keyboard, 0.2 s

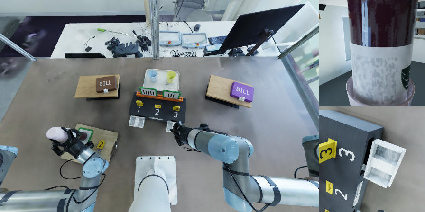R 69 603 82, -40 86 30, 10 37 -92, 0. L -555 582 64, -75 -29 59, -62 0 -79, 67. Camera 802, -1 94 35, 100 1 0

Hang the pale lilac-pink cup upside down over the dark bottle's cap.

R> x1 L> z20
